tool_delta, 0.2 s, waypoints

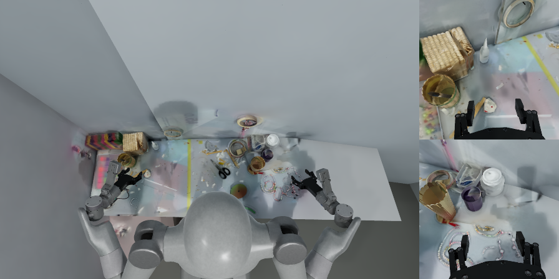R 426 1094 190, -34 59 73, 91 2 40, 71. L -377 1087 204, 29 67 68, 95 -10 -31, 62. Camera 1275, -1 95 32, 100 1 0

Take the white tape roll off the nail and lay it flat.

L544532538500487490482
